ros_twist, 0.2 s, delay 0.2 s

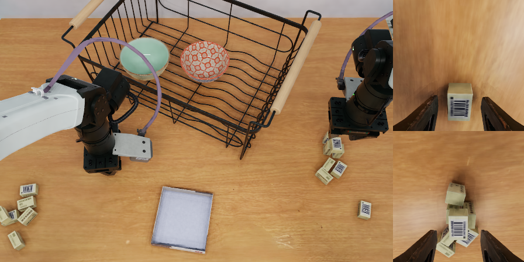R 355 -315 76, 4 0 -100, -10 -100 0, 41. L 313 178 22, -1 1 -100, -99 -11 1, 41. Camera 0 -9 721, 49 0 -87, 0 -100 0

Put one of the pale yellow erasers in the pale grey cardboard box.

right_twist: {linear: {x: 0.001, y: -0.001, z: -0.002}, angular: {x: -0.01, y: 0.03, z: -0.01}}
right_gripper: {position: 0.040}
left_twist: {linear: {x: 0.000, y: 0.002, z: -0.001}, angular: {x: -0.02, y: -0.01, z: 0.00}}
left_gripper: {position: 0.012}
